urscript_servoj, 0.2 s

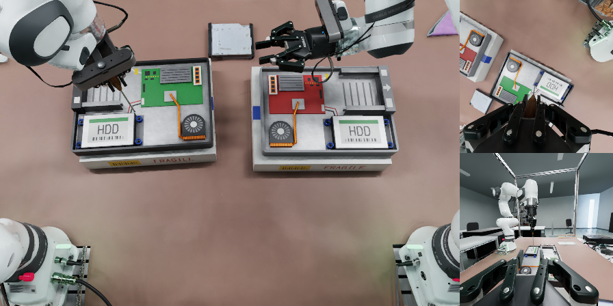R joints -4 21 30 -123 93 108 -141, 446 -56 301, -17 98 -5, 99 17 -1, 39. L joints -31 -22 -2 -140 -4 119 120, 361 290 302, -1 -4 -100, -51 86 -3, 24. Camera -95 19 1042, 35 0 -94, 0 -100 0
servoj([-0.0783, 0.3667, 0.5175, -2.1432, 1.6271, 1.8783, -2.4692]) # right
rq_move(141) # right
servoj([-0.5333, -0.3796, -0.0361, -2.4390, -0.0781, 2.0786, 2.0881]) # left
rq_move(186) # left

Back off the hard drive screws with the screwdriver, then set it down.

rq_move(139) # right
servoj([-0.5454, -0.3115, -0.0397, -2.4445, -0.0397, 2.1385, 2.1780]) # left
rq_move(255) # left
